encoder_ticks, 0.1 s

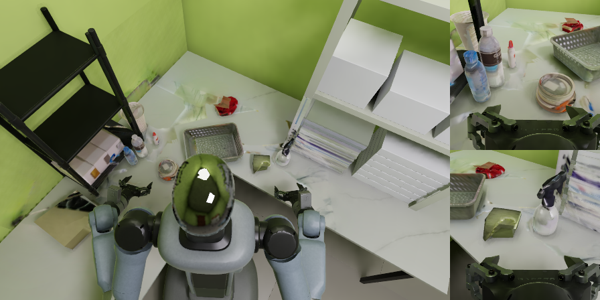R joints -112 70 64 136 23 -37 -23, 318 -331 106, 76 14 -63, 20 -98 2, 103. L joints 108 -81 -73 -135 -13 35 43, 303 340 113, 79 -19 -59, -23 -97 0, 103. Camera -179 -41 1287, 49 0 -87, 5 -100 2
776,2847,2781,3599,2309,1621,1787,103,3278,1132,1217,513,1897,2446,2541,103

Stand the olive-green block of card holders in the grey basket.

827,2686,2642,3606,2505,1574,2089,103,3278,1132,1217,513,1897,2446,2541,103
